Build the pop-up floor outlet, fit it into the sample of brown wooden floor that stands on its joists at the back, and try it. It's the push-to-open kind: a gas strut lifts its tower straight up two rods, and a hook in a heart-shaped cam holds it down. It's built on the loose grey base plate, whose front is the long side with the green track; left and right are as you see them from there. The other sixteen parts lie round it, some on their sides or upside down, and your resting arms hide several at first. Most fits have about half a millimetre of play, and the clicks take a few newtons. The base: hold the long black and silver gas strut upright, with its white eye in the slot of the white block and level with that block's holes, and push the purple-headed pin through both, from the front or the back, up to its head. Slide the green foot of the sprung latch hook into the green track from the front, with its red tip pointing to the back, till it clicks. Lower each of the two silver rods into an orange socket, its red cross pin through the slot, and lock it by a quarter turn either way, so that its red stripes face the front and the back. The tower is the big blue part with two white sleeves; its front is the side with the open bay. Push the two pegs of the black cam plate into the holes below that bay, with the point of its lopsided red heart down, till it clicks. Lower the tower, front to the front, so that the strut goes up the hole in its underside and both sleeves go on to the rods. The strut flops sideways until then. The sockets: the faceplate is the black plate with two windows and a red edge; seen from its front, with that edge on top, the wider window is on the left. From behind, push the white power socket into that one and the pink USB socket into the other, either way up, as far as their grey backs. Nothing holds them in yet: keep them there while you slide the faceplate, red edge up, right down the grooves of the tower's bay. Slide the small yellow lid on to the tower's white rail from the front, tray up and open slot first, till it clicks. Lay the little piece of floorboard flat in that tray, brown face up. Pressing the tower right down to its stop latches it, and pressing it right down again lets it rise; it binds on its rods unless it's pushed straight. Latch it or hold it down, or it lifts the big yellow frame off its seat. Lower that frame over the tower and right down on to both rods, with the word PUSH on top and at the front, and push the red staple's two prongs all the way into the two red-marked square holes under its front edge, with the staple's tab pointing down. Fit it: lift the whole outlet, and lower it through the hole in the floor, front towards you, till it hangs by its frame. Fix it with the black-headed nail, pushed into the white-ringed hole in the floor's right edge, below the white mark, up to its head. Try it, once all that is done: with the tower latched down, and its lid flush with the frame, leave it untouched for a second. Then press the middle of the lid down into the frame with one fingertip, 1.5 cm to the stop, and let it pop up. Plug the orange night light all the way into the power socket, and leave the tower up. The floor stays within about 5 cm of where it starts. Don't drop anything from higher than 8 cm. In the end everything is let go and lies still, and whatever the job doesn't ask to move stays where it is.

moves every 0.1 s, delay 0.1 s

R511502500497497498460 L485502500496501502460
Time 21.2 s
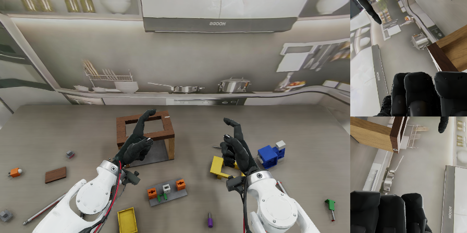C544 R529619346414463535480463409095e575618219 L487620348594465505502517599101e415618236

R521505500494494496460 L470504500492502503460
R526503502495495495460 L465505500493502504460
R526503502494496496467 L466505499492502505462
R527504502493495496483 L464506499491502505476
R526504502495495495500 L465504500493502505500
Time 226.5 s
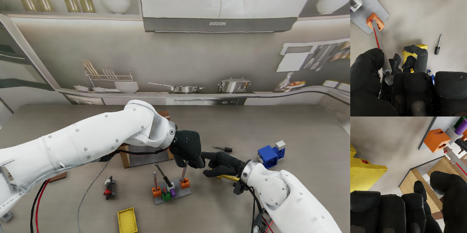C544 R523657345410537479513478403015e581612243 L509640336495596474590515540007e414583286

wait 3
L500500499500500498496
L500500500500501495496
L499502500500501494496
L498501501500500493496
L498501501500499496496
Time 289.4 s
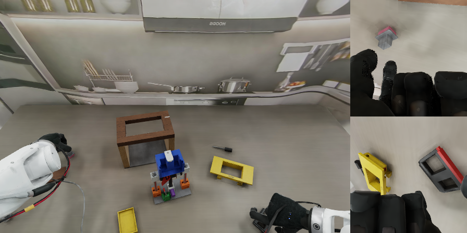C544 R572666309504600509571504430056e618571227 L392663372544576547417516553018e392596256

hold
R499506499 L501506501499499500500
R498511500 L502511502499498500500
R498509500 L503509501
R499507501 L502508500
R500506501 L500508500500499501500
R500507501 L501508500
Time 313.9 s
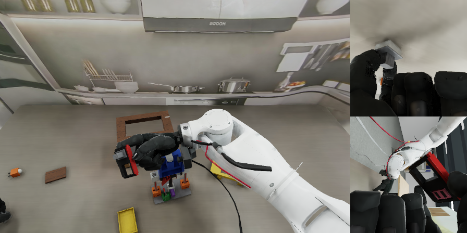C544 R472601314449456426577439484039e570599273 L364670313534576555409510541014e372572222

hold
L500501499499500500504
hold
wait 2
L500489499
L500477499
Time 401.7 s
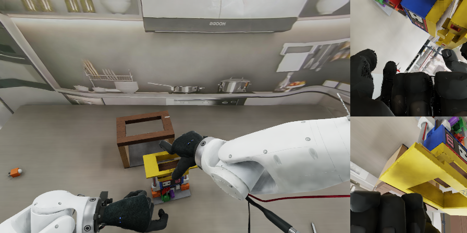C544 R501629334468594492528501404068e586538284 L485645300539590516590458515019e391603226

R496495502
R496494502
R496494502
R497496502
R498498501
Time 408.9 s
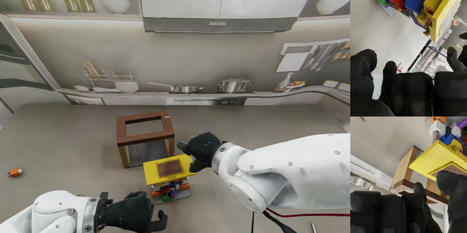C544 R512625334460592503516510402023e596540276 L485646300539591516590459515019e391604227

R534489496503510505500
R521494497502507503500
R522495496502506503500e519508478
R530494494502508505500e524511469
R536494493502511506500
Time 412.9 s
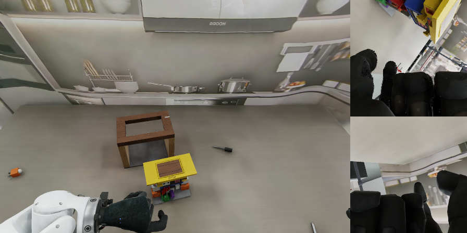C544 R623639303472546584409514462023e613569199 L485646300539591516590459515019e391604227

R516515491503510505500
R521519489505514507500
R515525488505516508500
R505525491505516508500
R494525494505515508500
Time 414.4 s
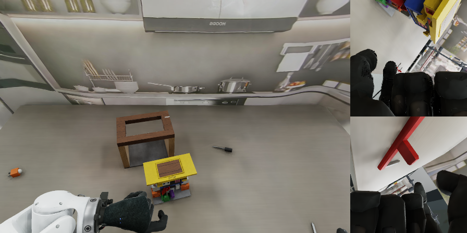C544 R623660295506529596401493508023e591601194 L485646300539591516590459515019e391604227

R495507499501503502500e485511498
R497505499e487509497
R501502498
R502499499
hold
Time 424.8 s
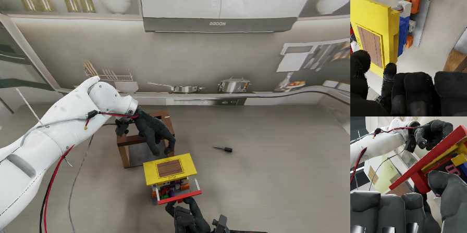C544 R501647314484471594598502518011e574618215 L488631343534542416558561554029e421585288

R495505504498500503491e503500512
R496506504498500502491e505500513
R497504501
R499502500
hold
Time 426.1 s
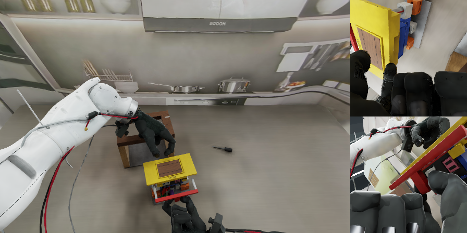C544 R499648316485473595598507517011e575618218 L488632341533540415559562552029e421585288

L500502498
L500501499
hold
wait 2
R499500502500499500491
R499500504500498500491
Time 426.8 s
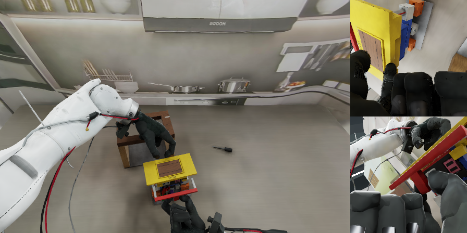C544 R498648316484473595598506519011e576618220 L488632341533539414559562551029e421586288

R499500506
R498500506
R498499505e504499510
R498499505e505498510
R498501505
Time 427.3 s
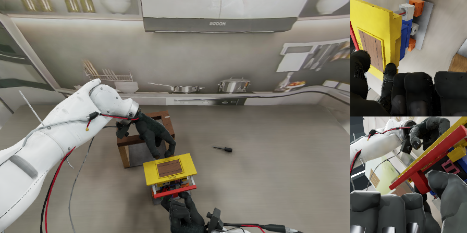C544 R498648318483473595598506520011e576618223 L488632341533539414559562551029e421586288

R498500505
R499499503
hold
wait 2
R499500504
R498500508
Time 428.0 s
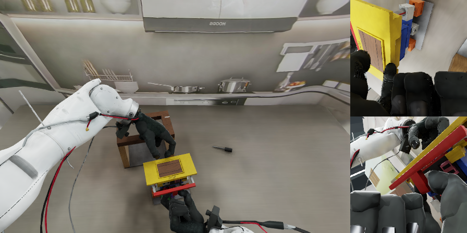C544 R497648320482473595598506520011e576618226 L488632341533539414559562551029e421586288

R498499509
R498499508
R498499506
R498499506e503498510
R498499506e503498511
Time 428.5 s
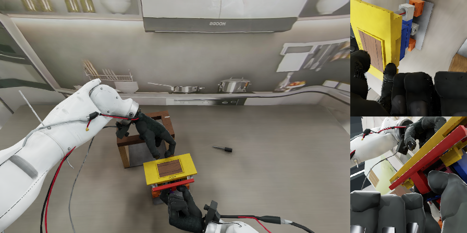C544 R496648324483473595598507519011e575618228 L488632341533539414559562551029e421586288

R499500505
R500500503
hold
hold
hold
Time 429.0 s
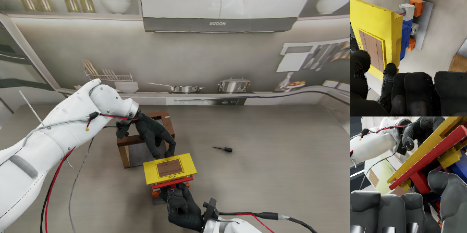C544 R496648325482473595598506520011e575618231 L488632341533539414559562551029e421586288

R500499501501500500514
R500499500501500500513
R500500500500500500508
hold
hold
hold
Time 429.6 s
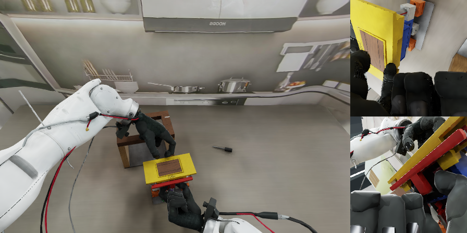C544 R496648325482472595598506520020e576618230 L488632341533539414559562551029e421586288

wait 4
R501499497
R502499494
R502499492
R503500492
R503499493
R504499493
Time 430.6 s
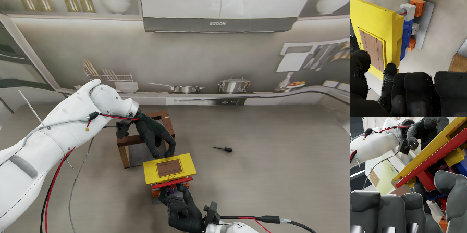C544 R497648322482473595598506520020e577617229 L488632341533539414559562551029e421586288

R503499496
R502500499e505497503
Re505498504
hold
hold
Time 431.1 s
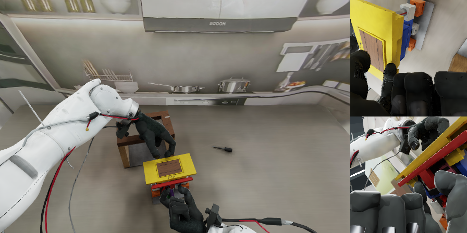C544 R497647320482473595598506520020e579617228 L488632341533539414559562551029e421586288

hold
R500498500500500500479
R499496500500500500479
R498495499
R498495499
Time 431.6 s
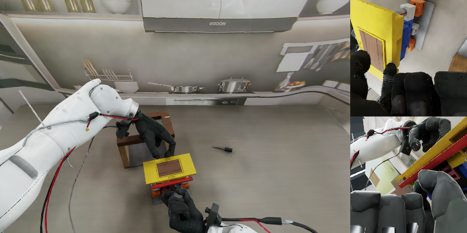C544 R497646321482473595598506520000e579617228 L488632341533539414559562551029e421586288

R499497499
hold
hold
hold
R500501503
R499501506
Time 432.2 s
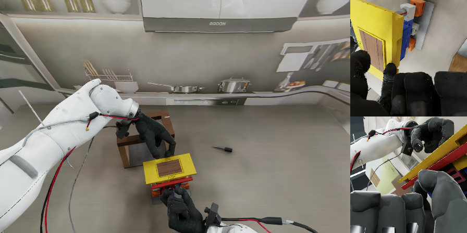C544 R497646320482473595598506520000e579616228 L488632341533539414559562551029e421586288

R498500507
R498499507
R498499507
R498499507
R497500507
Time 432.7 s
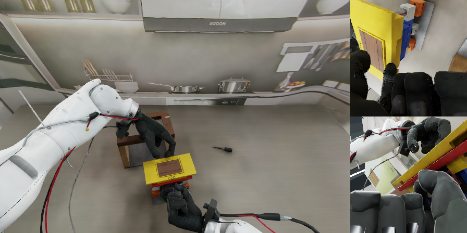C544 R496646324482473595598505520000e578617230 L488632341533539414559562551029e421586288

R497500507
R498500504
R499499502
hold
hold
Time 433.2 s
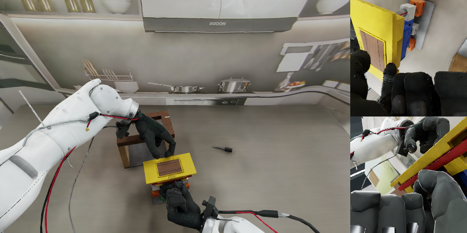C544 R495646325482473595598506520000e577617231 L488632341533539414559562551029e421586288

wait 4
R501499495
R502499491
R503500488
R503501489
R503501491
R503501492
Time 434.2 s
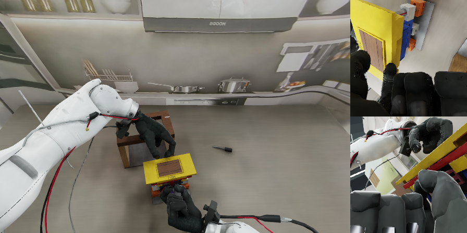C544 R496645321483472595598506520000e579617228 L488632341533539414559563551029e421586288

R503501491
R503501491
R502501494
R501501497
hold
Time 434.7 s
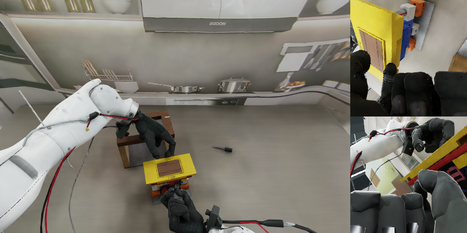C544 R497645319483473595598506520000e581616226 L488632341533539414559563551029e422585288

hold
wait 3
R506496497503501493525 L499496505499501500540
R511493494507501486525 L498492510499502500540
R514491493509501484515 L499487511500502502539
R513490493508502484500 L499484510501502505525
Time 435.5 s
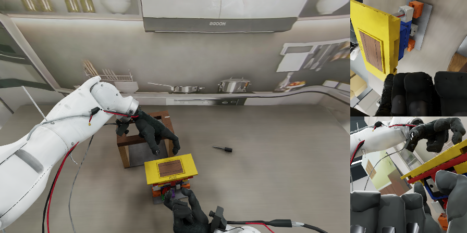C544 R501644317479468592598488518022e586613224 L487630343531538413559564549080e424583290

R513490493508502484500 L500485506503502508510
R512490492508501484500 L501487502503502510500
R513491493508501484500e514488486 L500489498504503511500
R513491493509502484500e513488486 L499490498505503511500e491486504
R514492495509502484500 L499492497507502510500e486487502
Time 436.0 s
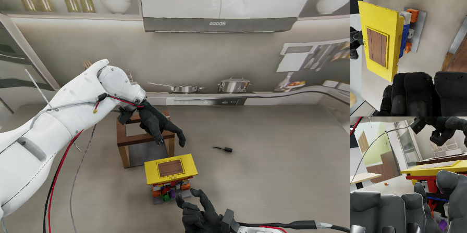C544 R508640314471461588589456510023e596605219 L488625343520546414550571550090e425578292

R513493496508501484500 L497494498508501510500
R514494499509501484500 L498496496509500508500
R514495501510501485500 L499497495509499507500
R515497504510500485500e507491497 L499498494509498507500
R515499505510500485500e506493497 L499500493510497506500
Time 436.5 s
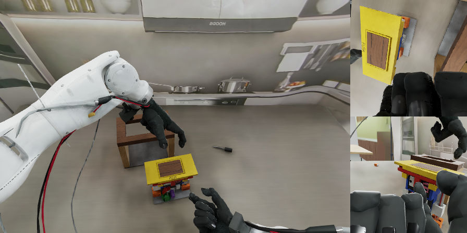C544 R516637314458456580570429498023e603598217 L489623341513563424537568563090e417575291

R517499507511501485500 L499500493510497504500e479495493
R516499507511500485500 L499501492510497504500e480495493
R516500508510500485500 L497501494511496504500
R516500509510500485500 L499500494511496502500
R516500511511499485500 L498503493510495502500
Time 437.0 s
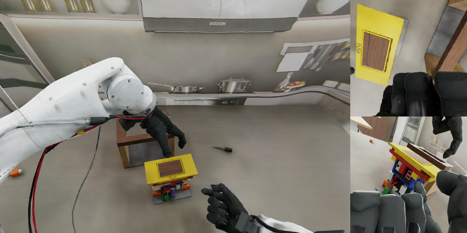C544 R524638317447455572550415484023e606594218 L489623338514576437529558576090e410574288

R517501512511498485500 L499504493509495502500
R517502513509498486500 L499503493508495501500
R515503512508499488500e501499502 L499503495507496500500
R512503509506499490500e499502500 L498503496506496500500
R509503508504499493500 L498502497505497500500
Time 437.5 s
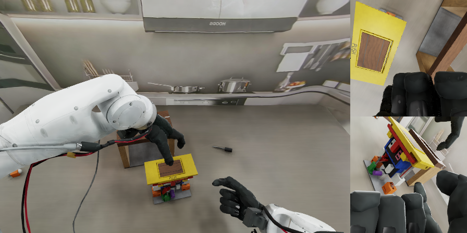C544 R531638322434458562530409471023e608592220 L489625336518584450521547586090e404576285

R507502507504499494500 L499502497504498500500
R506501506504499495500 L499502498503498501500
R506502505503499496500 L499502498503498501500
R506503505502499496500 L498501499503498500500
R506502505503499495500 L498501499503498500500
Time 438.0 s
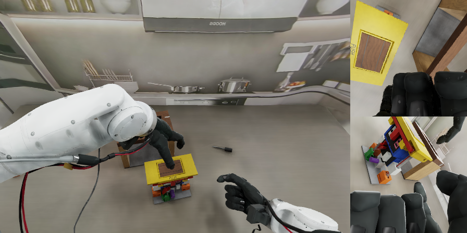C544 R535639325428461557521409465023e608592221 L489625335520588456517541590090e402576283

R504502503502500496500 L498501500
R502501501
hold
hold
hold
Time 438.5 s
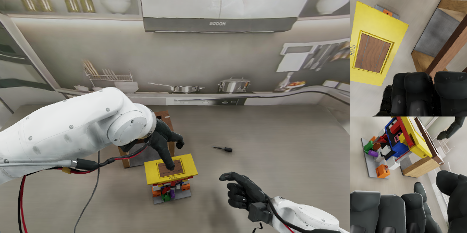C544 R535639326427462557519409464023e609591222 L489625335520588457517540590090e401577282

hold
R507503507504498494500 L500502498504496500500
R514505513508496487500 L501503497508493499500
R519505518510496484500 L501505493508494499500
R518505519509496484500 L500505494507494499500
R518506520508496484500 L501506494507493499500
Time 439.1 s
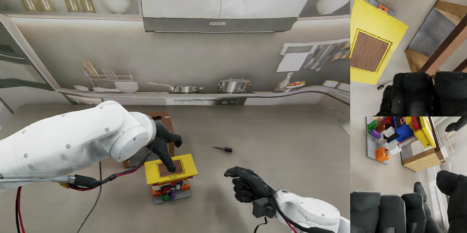C544 R542641332417472548502412453023e609591225 L489626334525592471507528596090e400578280

R518506520508496484500 L501506495508493499500
R517507521508496484500e496505511 L502507494508494499500
R516508521507495484500e495507511 L501507495507493499500
R516506522507495485500 L501507495507493499500
R517506523508496484500 L501507495507493499500
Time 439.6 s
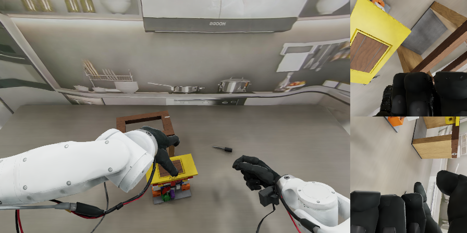C544 R550645342407493537482422440023e607592232 L488629334530595490493513599090e400582278

R514508522507496484500 L503508494507493499500
R511508521506495484500 L503508495507493499500e507519493
R510508521506495484500 L503509495506493499500e508524491
R509508521506496484500 L504510493505492497500
R508509521506496484500 L504506494503496498500
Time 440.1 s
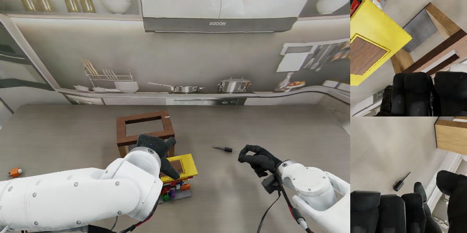C544 R557650352406519529466439428023e605593240 L488632333532594509478498598090e402588276

R508509521506496484500 L503504495
R506509521505495483500 Le503517489
R505510521505495483500e487508516 Le504520486
R502510522505495484500e485509517 L502503497
R500511522505496484500 L502501498
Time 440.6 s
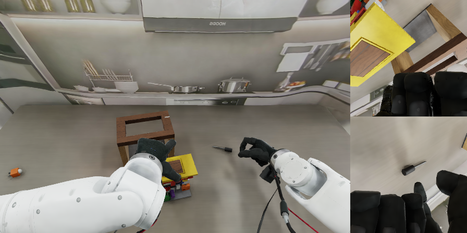C544 R560655363414545523457459420023e600595248 L489633332532594508478499598090e403594272

R496512522506495483500 L501498501e504515488
R493514521505495484500 Le505520484
R493513519504496485500 L500503498
R494510517504497487500
R494509514503497490500 L498499502e504515487
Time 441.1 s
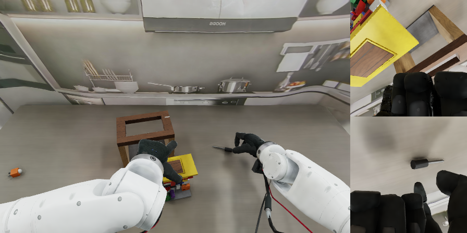C544 R558661373429566522455481413023e593597257 L490633331533594508479499598090e404597270

R496506508501498495500 L498500501e506517485
R498504506501498495500 L499503498
R498505507502498494500
R496505507501499495500 L499498502
R496504506501499495500 Le506513488
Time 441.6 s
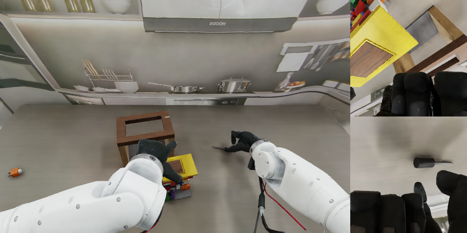C544 R556664376435573522456488411023e589598262 L489633332532594509478498598090e406601267

R497504506501499495500 Le506514487
R497504506501498496500 L500503498
R498504505501499496500
R499502503e494504501
R498501501
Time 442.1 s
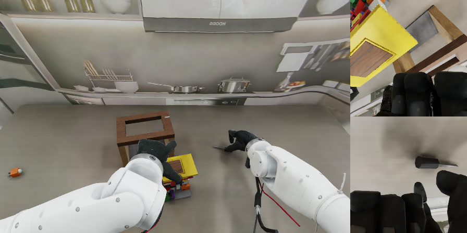C544 R556666379441578522458493410023e586598264 L489633332532594508478499598090e407603264

hold
hold
hold
hold
hold
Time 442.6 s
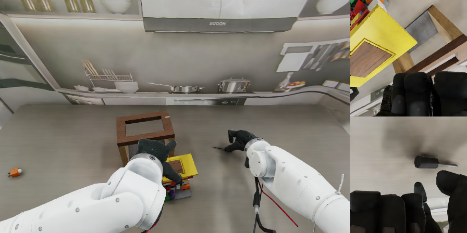C544 R555666379440577522457493410023e585599265 L489633332532594509478498598090e407604263

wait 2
R499506500500498501500 L502506500502500500500
R498511500500497501500 L502511500503500501500
R501509500 L502512497
R500508501500499500500 L501509497e504509489
R499508501 L500508499501501500500e503510487
R500508500500499499500 L500510498
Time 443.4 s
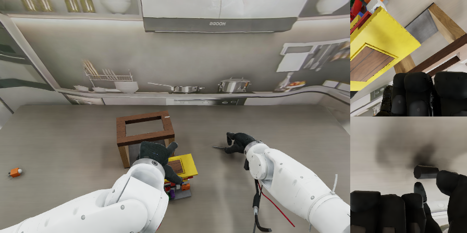C544 R555671379438576520460492409023e582600266 L490636332532594512479494598090e408606261

R500507500 L499509498
R500507501 L499508499
R500507501 L499508499
R500505500 L499507499e503507491
R500504499 L499505499e503506492
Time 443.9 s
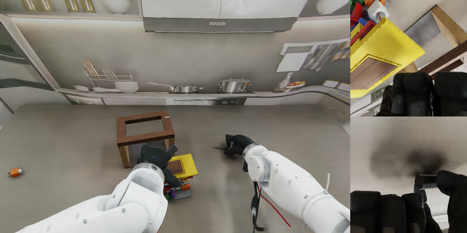C544 R555673380439576520461493408023e579600267 L490639332531594512480494598090e408608258

R500504498 L500503499
R500503498
R500503498
R500503498
R500503498
R500503498
R500503498
R500503498
R500503498
R500503498
R500503498
R500503498
R500503498499499500483 L500500500500500500473
R500502498499499500483 L500500500500500500473
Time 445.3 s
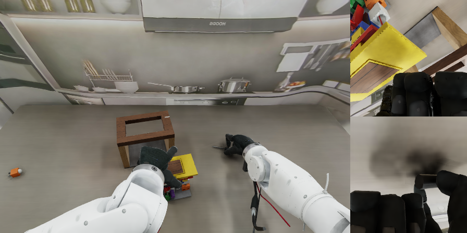C544 R554673380438576520461493408014e579600267 L490640332532594512479494598073e409609257

R501501498499500499495 L500500499500500500491
R501501499499500499495 L499501499500500500494
R501501499499500500495 L499501499500500500494
L500501499500500500494
L500501499500500500504
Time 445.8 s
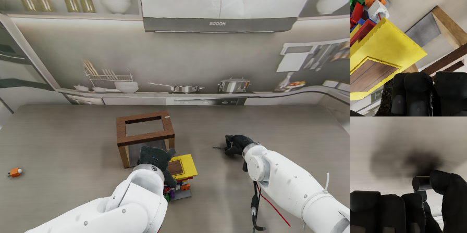C544 R554673379439577519461492408014e579600267 L490640332532594513479494598071e409609257

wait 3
L500500499500500500490
L500498499
L500495500
L499492501
L499487502
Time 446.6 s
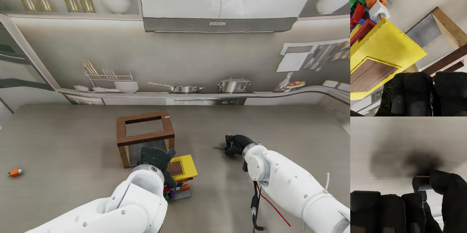C544 R554673379439577519461492408014e579600267 L489640331531594511479495598071e409609257

L500482503e503501502
L502484505e504502501
L503487506503499499490
L502491505
L503491505
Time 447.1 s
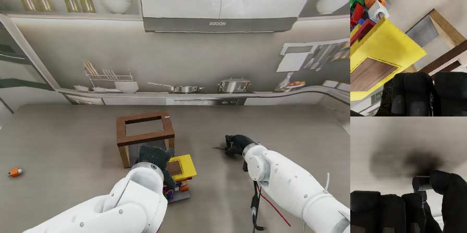C544 R554673379439577519461492408014e579600267 L489638330530595510479496598071e409610257

L502491506
L502491506
L501493505
L501495503
L501497501
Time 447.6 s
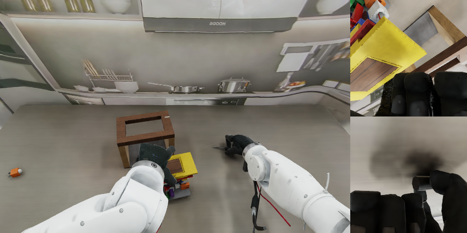C544 R554673379439577519461492408014e579600267 L489636331531594512479495598071e410609257

L501498501
hold
hold
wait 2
R500490500 L500486500
R500479500 L500472500
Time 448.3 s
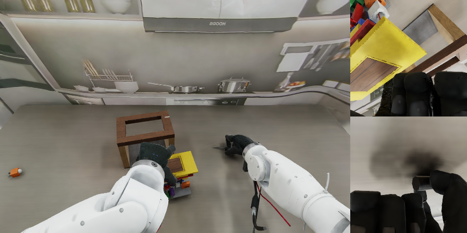C544 R556673378440578518460490409014e581599266 L489633331530595511478495598071e410609259

R490468501499500507490 L501461502
R477461502498500514490 L501461502
R474462502496500516490 L501462501
R474466501495500517490 L501463501
R475467502496501517490 L500461504e510496513
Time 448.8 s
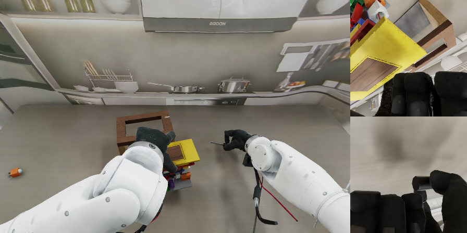C544 R548661376425565511463472411014e586598264 L489616331531594512478495597071e412606265

R475467502496501516490e497504498 L498459506e511495515
R475468501495501516490e495505498 L493462515500501499490
R474467502495502518490 L488465523
R477469502496501516490 L482472530
R478471502496501514490 L481479531
